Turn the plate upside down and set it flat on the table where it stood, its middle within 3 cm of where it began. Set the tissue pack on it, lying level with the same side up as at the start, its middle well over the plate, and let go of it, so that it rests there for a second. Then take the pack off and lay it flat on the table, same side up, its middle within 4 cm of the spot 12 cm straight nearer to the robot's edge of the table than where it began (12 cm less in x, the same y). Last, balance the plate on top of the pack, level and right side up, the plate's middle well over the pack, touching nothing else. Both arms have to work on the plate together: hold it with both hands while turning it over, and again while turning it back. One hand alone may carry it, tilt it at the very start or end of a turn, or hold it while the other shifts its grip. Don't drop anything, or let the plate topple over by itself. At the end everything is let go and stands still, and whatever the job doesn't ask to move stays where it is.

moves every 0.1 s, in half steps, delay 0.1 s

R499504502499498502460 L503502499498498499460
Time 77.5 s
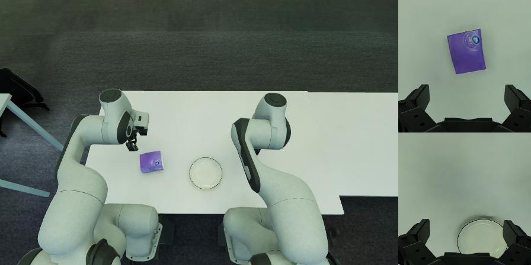C562 R560720352499600501494501400085e555643233 L432720357500600500500500400085e430642237

R497508501498496503460 L506506499498496499460
R493518503495488511460 L512512496495492497460
R490524505493484514462 L518516495493488496461
R490532508491480521471 L525522495493484493470
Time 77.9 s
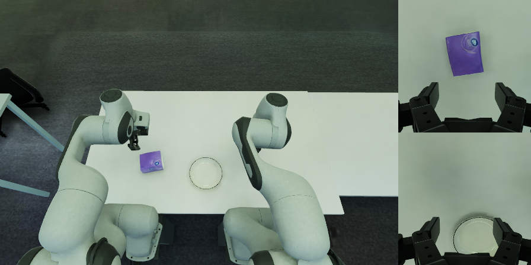C562 R559723352492600497502497400053e557641236 L434722356502600497506497400056e430642239

R487534508490474522481 L528526494491482492478
R486536507491474525491 L529530492489480491487
R486536507492472523500 L530528494488478492500
R485534505494472524500 L530528494490478493500
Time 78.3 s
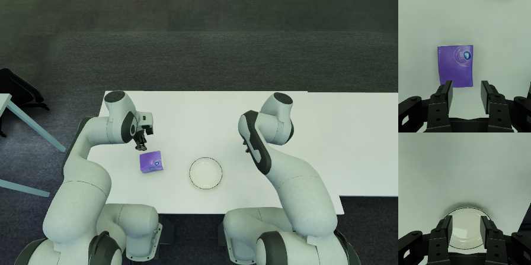C562 R556731353477597487523493403034e561638246 L440728354509599491520489403034e430640242

R486534503494472524500 L532528492490478493500
R486534503495472523500 L532530492489478491500
R483536504495472523500 L532530495488478490500
R483536504499472523500 L532532495488476490500
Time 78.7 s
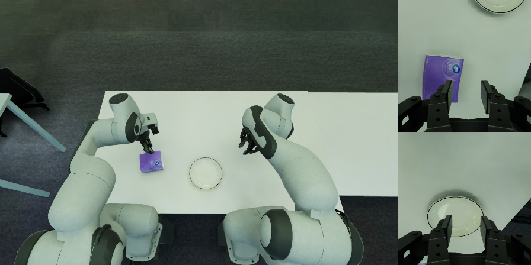C562 R553739353465591477544495410034e564635257 L447734352517597484535479409034e431639246

R484536502501470524500 L533532493489476491500
R487536498502470523500 L535534490489474491500
R482536498502472523500 L537534491488474490500
R482536498506472523500 L539536492486474488500
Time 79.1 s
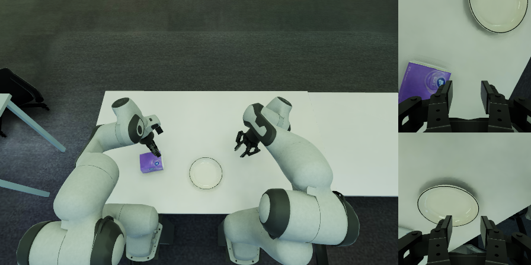C562 R550747353456584469563505423034e564634268 L454741350528594480550468420034e431637251

R483534496509472523500 L540536493488472490500
R483536494512474522500 L542536491488472490500
R483538494513474520500 L543538490486472488500
R482538491516476520500 L542540491486472488500
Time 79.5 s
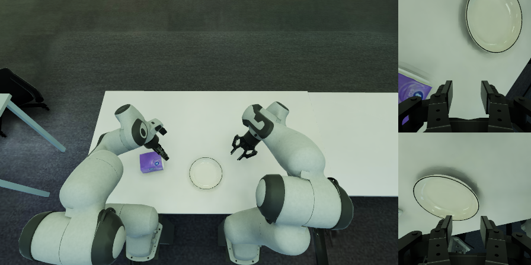C562 R546755351449579466577524441034e563635276 L463749347542588477564454438034e431636257

R482536491517476521500 L540540493486472488500
R482534488522478521500 L543538490486470488500
R481534485523480520500 L542538491486470488500
R481532485526484519500 L542538491488472490500
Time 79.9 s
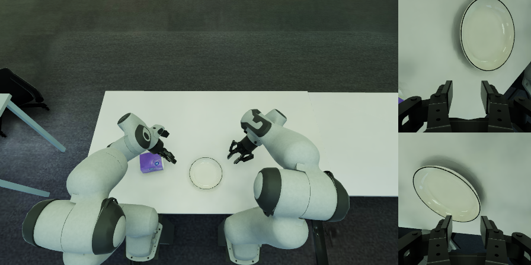C562 R543761348443576468580542457034e563635278 L470756345552582478570443457034e431635262

R480530482528484519500 L542538491486472488500
R483526482531486518500 L542536491486472488500
R481522481530490517500 L538536493487474491500
R489514488517496511500 L524522496493486496500
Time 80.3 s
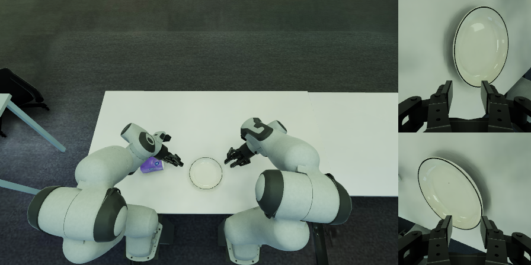C562 R539767345436574478577560477034e564635277 L478764343563575481572434478034e432634269

R490512489514496507500 L521516497496488495500
R490510493518494509500 L520516499494484494500
R489514488518496509500 L520524494493486496500
R494510491513498506500 L515518495495492497500
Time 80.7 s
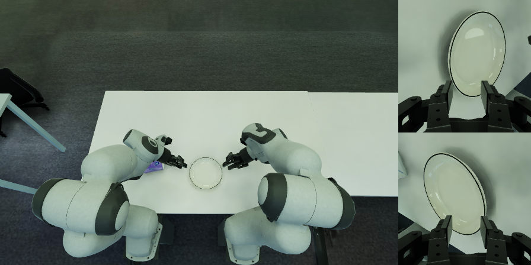C562 R537770342432572484574567487034e565635274 L482768342567573484572431488034e433634273

R493504496511498505500 L513508502498492496500
R493504496511498505500 L512508500498492496500
R495508492511500505500 L512512496497492498500
R494506494509498504500 L512512496497494498500
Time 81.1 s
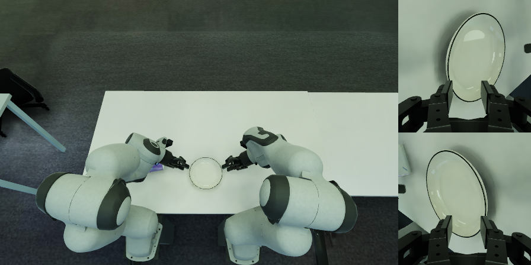C562 R536771341430571489571570493034e566635273 L484770341570570486570429494034e433634276

R495502497507498504500 L509506501
R497502498505500503500 L507506500498496499500
R496504495507500504500 L507508500497494498500
R498504496 L507506500
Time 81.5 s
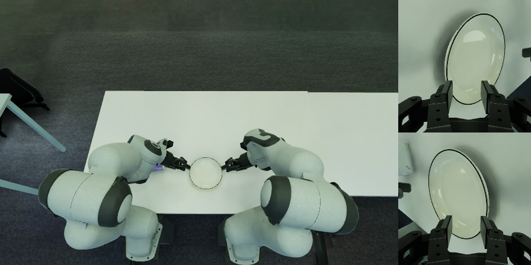C562 R535771340428569491569572497034e566635273 L486771341571569487570428498034e434634277

L504504501
hold
hold
hold
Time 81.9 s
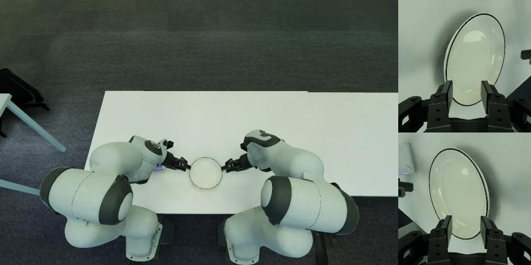C562 R535771340428569491569572498034e567635272 L486771341571569487569428498034e434634278

hold
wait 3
R498510499 L500510500
R498520499501500503500 L501518498501500498500
R498544496499500504500 L504540498502500494500
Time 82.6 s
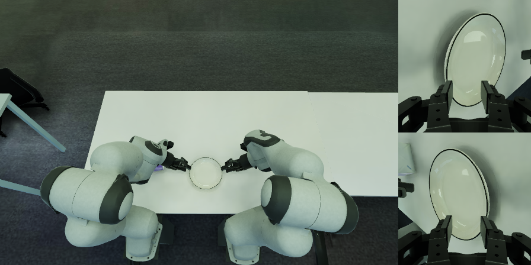C562 R535773340427568492569573498034e565635277 L486773341571569487569428498034e435635283

R497558498500500507500 L506556499501500491500
R490554501500498507500 L509554501500500493500
R485540505 L513538506
R480522506 L520518506
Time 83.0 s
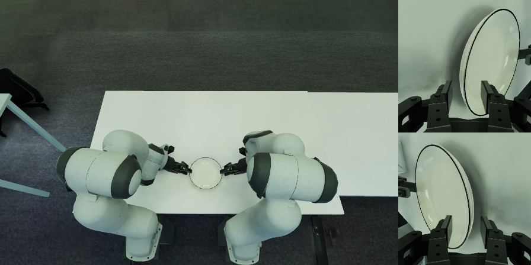C562 R533784339425566491566575498034e560637291 L488784341574566487566425498034e438637295

R476516501 L524516499
R474508500 L524510499
R476502501 L524500504
R486486500501500503500 L515484503501500496500
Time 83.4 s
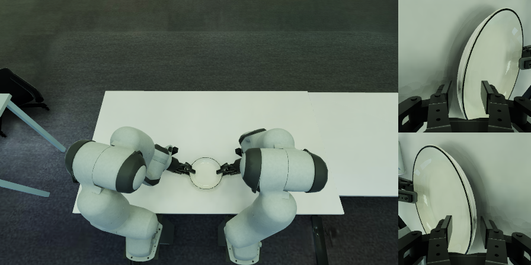C562 R528785340425565491566575498034e558638294 L493785340574566487566425498034e439638298

R494476498501502506500 L506474502500498493500
R499464497500502514500 L503462499500498486500
R501460496501502520500 L501456498500498481500
R504454498501502524500 L501452498500498474500
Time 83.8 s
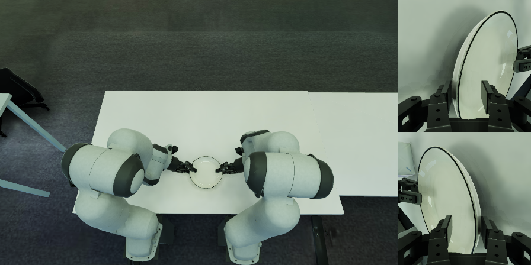C562 R529779340418558494558582498034e560637291 L494779341581558489558418499034e437637295

R504450498501502527500 L501450498501498472500
R504446498502502530500 L501448498502498471500
R507450497503502528500 L501446498501498472500
R505452496501502527500 L501446498500498471500
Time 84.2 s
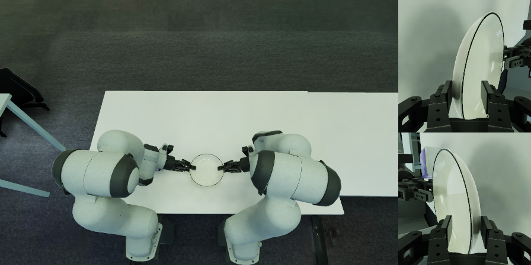C562 R530769340409542497542591499034e563637290 L494770341590543491543410499034e435636293

R504452498501502527500 L499448497501498472500
R507452497502502530500 L499448497501496472500
R508452495502502530500 L501448496500496471500
R507452497500502529500 L501448498500496471500
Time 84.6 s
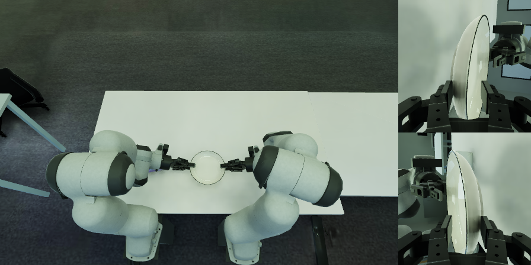C562 R532758340402521501521598499034e565638293 L494758341598521495521402500034e432636293

R506452499501502527500 L500450500500498471500
R506456499502502525500 L501454498500498474500
R507460497501502524500 L501456498500498474500
R504472498500500519500 L498470499500498481500
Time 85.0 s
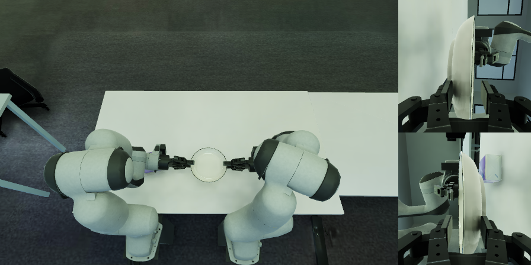C562 R533750340400505503505600500034e566639297 L495750340600505496505400500034e431637295

R501480498500500512500 L498480499500498488500
R498492499 L500490500
R498494499 L499492502
R498496499 L500494500
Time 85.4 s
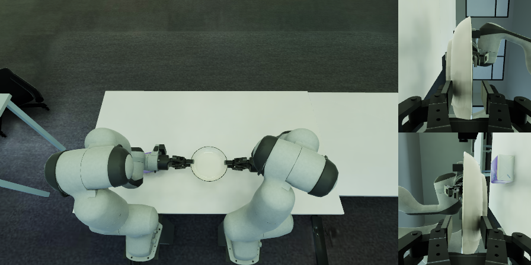C562 R533748340400501503501600500034e566640300 L494748340600501497501400500034e430637296

R498496499 L500496500
L500496500
L500496500
L500496500
L500496500
L500496500
hold
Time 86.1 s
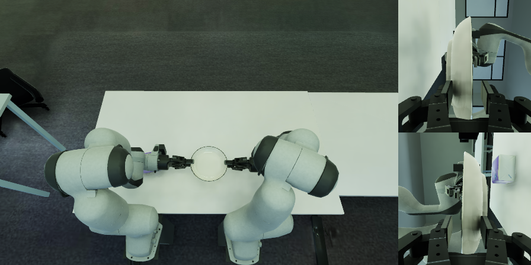C562 R533748339400500503500600500034e566640299 L495748340600500497500400500034e430637296

hold
hold
R500496500500500500482 L500494500500500500482
R500492500500500500482 L500490500500500500482
R500490500500500500485 L499488497500500500485
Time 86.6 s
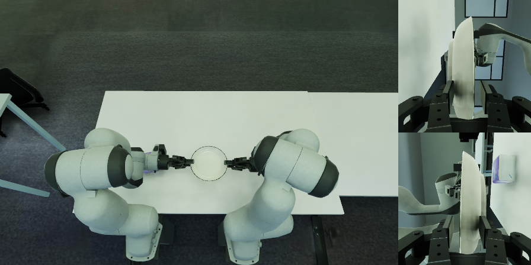C562 R533747340400500503500600500024e566640299 L494747341600500497500400500024e430637295

R501490498500500500493 L499490497500500500492
R501494498500500500492 L499492497500500500492
R501494498500500500492 L501492498500502500492
R501498498483500501490 L499496497484502499490
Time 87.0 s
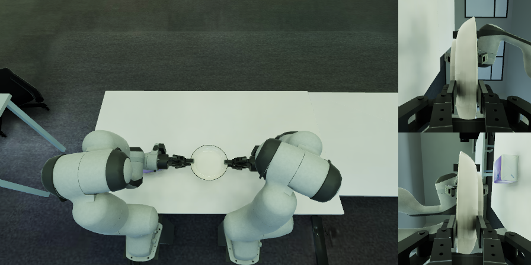C562 R533745340400500503500600500024e567639296 L494746341600500497500400500024e430636293

R501500498468500501490 L499498497468500501490
R500500500448500502490 L501498498450500501490
R500498500432500501490 L501496498432500501490
R502498501415500502490 L500496500415500502490
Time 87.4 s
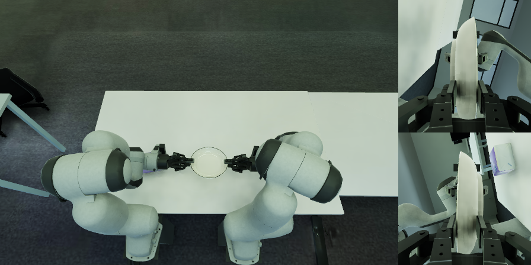C562 R533745339400500503499592462024e567639296 L494746340600500497501408538024e430636293

R500498500401500502490 L500496500401500502490
R500500500398500503490 L500496500396500502490
R500500500395500503490 L501496503396500502490
R500500500395500503490 L501496503396500502490
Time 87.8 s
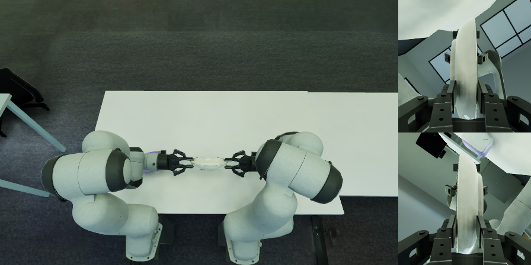C562 R533745339400500503497530405024e567639296 L494746340600500497503470595024e430636293

R500500500395500503490 L501494503394500502490
R500500500392500504490 L499494504394500502490
R500500500392500504490 L499496504391500503490
R500500500392500504490 L499496504391500503490
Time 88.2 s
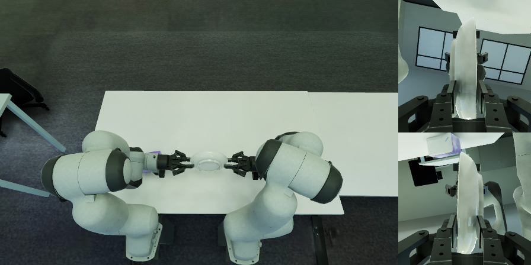C562 R533745339400500503497454411024e567639296 L494745340600500496503546589024e430636293

R500500500391500503490 L500498507391498503490
R500500500394500502490 L500498507392498504490
R500500500396500502490 L500498507395498503490
R500500500412500503490 L500500507411498504490
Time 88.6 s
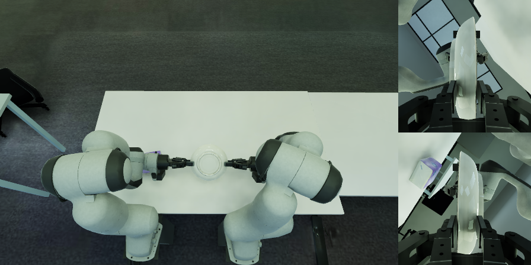C562 R533745339400500503499408460024e567639296 L495745340600499496502592540024e430636293

R500500500430500502490 L498500506428500504490
R500500500454500501490 L498500506453500503490
R500500500471500500490 L499502504470500502490
R498502499486498500490 L499502504484498502490
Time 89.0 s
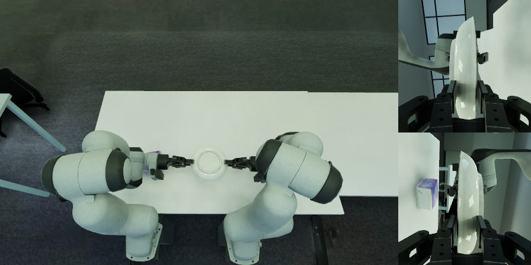C562 R533745340400500503500400499024e567639296 L495745340600499497501600501024e430636293

L499502504
L499502504
L499502504
L501502503
hold
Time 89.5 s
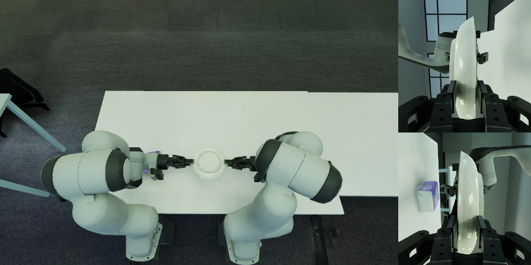C562 R533745340400500503500400501024e566639296 L494745340600499497501600499024e430636293

hold
L501502503
L499502504
L499502504
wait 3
R497502498501500498540 L505504503501500503540
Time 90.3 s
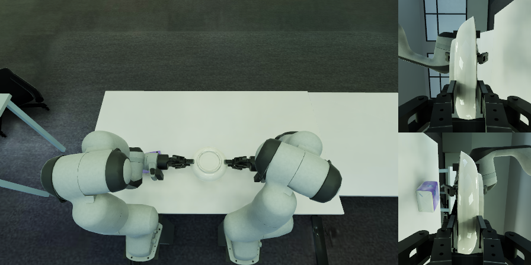C562 R533745340400500503500400500024e566639296 L494745340600500497500600499024e430636292

R492504497501500496540 L508506503501500506540
R489508498500500493540 L511508502500500507540
R493506507498502492531 L512504493501504506532
R496518509498502489523 L507520493501504510524
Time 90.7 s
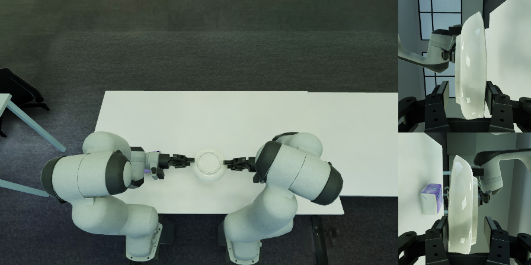C562 R531747338400504501496400500052e566638294 L496747341600504497496600500050e431636291

R497530508498500484513 L504532493501504517515
R498544506498500477500 L505544496500504522507
R497548508498500475500 L508546495501506524500
R496548507497498472500 L508552495501508524500
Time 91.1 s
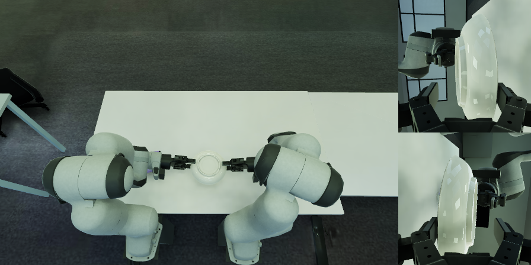C562 R530757338402522498478402500065e565638292 L497757341597523495477597500065e433636290

R497550505496498473500 L506552494500508526500
R497552508496498473500 L506554494500506526500
R498552506498500475500 L508554495500506526500
R497552508497500472500 L508554495498506525500
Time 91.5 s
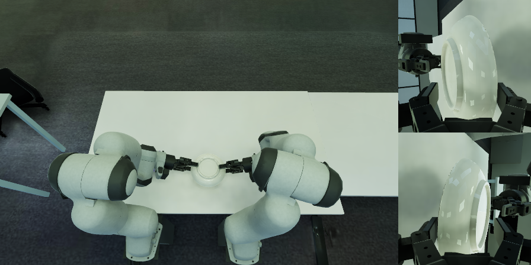C562 R529769338409541494459409500065e563637291 L498769340591542491458591500065e436636292

R496552507497500472500 L507556497498506525500
R495548508498502475500 L507552497499506523500
R496546509495502478500 L508550495499506523500
R502540508496502483500 L504540498499506516500
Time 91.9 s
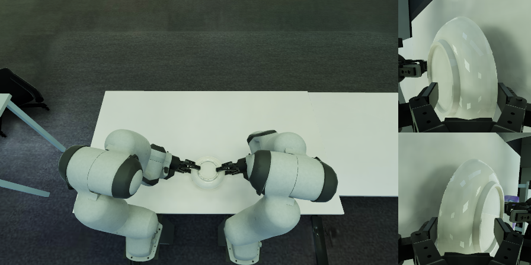C562 R528778338417555491444417501065e560637292 L499778340582556489444583500065e438637296

R503532509498502489500 L499534497501504510500
R514518512501504496500 L487520498
R524510511 L477514499
R532502514 L473504501
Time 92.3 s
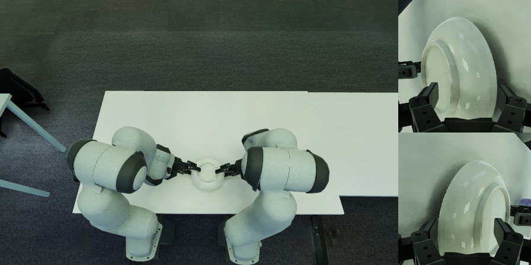C562 R530784338420560491440420500065e558638296 L497783341579560489440580500065e440639299

R531498511 L469502499
R531490511500500500500 L472492499503508499500
R531484508503498499500 L471484498504510501500
R523468508510492499500 L478468497510516499500
